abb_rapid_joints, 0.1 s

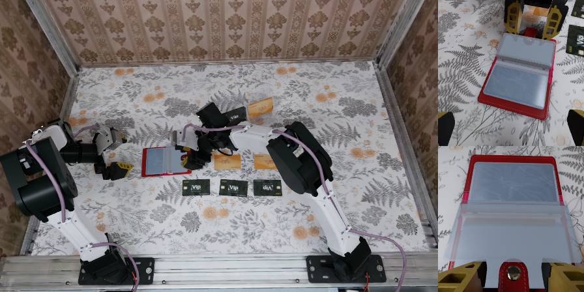R joints 42 134 94 -13 -36 -40, 343 137 19, -4 75 -66, 100 7 2, 45. L joints 25 105 64 -57 56 100, 320 306 84, 28 -78 -56, -94 -34 1, 94. Camera -162 -1 947, 50 3 -86, 0 -100 -3
T_ROB_R: MoveAbsJ [42.3,134.3,94.0,-13.3,-35.8,-40.1], vmax, fine, tool0;
T_ROB_R: g_MoveTo 45.0;
T_ROB_L: MoveAbsJ [25.4,105.2,63.9,-56.7,55.6,99.8], vmax, fine, tool0;
T_ROB_L: g_MoveTo 93.5;

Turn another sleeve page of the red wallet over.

T_ROB_R: MoveAbsJ [43.7,135.5,96.4,-11.9,-36.4,-36.6], vmax, fine, tool0;
T_ROB_R: g_MoveTo 45.9;
T_ROB_L: g_MoveTo 93.8;
